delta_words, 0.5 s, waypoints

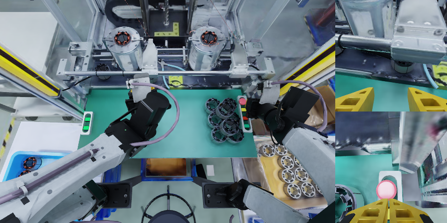R 324 542 237, -2 73 69, 100 4 -2, 0. L -82 473 252, -14 43 89, 99 -1 16, 33. Camera 591, 0 94 34, 100 0 0

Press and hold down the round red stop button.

R left 4 down 7 away 2 ccw 1 tipleft 1 L right 5 down 9 away 1 tipaway 1 ccw 1 tipleft 1 close 1
